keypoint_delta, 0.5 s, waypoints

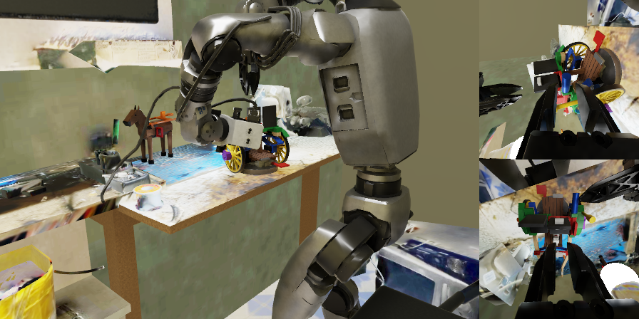R 24 107 917, 3 100 -1, -84 2 -54, 14. L 17 192 847, 56 23 80, -18 97 -16, 23. Camera 302, 0 29 96, 100 0 0

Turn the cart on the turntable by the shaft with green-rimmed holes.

R500500500500500500500500500 L492496488499505499501497500
